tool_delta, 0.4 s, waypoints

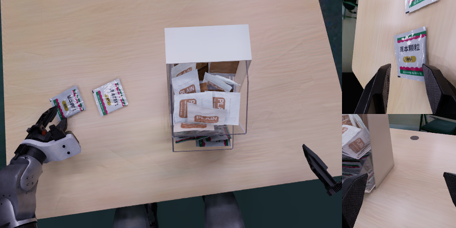R 261 526 61, -50 27 83, 86 6 50, 82. L -254 682 129, 20 54 82, 25 78 -58, 34. Camera 715, -1 98 19, 100 1 0

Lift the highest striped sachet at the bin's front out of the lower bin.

R500500500500500500500 L644518435475542476485
